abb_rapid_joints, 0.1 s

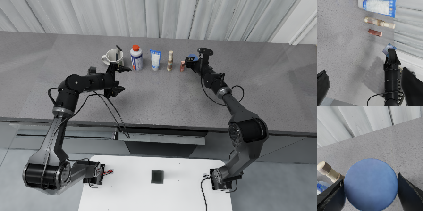R joints 11 100 -77 14 5 13, 519 -159 143, 87 25 -42, 9 -93 -36, 58. L joints -4 71 -71 -46 55 -46, 321 151 230, 58 -60 -55, 49 -29 82, 81. Camera -109 8 795, 48 0 -88, 3 -100 2
T_ROB_R: MoveAbsJ [10.7,100.4,-76.9,13.8,5.4,13.2], vmax, fine, tool0;
T_ROB_R: g_MoveTo 58.1;
T_ROB_L: MoveAbsJ [-4.2,70.9,-71.2,-45.5,54.7,-45.6], vmax, fine, tool0;
T_ROB_L: g_MoveTo 81.1;

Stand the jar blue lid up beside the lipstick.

T_ROB_R: MoveAbsJ [8.2,103.5,-84.3,11.2,12.8,3.9], vmax, fine, tool0;
T_ROB_R: g_MoveTo 17.1;
T_ROB_L: MoveAbsJ [-1.0,70.1,-66.2,-34.8,48.1,-48.4], vmax, fine, tool0;
T_ROB_L: g_MoveTo 81.6;
